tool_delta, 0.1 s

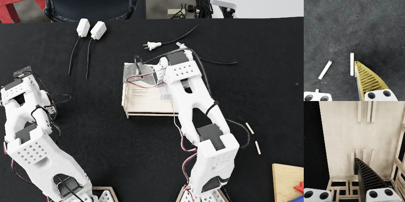R 37 470 251, -4 99 12, 3 -12 99, 4. L -243 533 212, -1 100 1, 86 0 50, 2. Camera 545, 0 90 43, 100 0 0

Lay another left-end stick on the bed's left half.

R499492493500500503513 L498502495500500500498
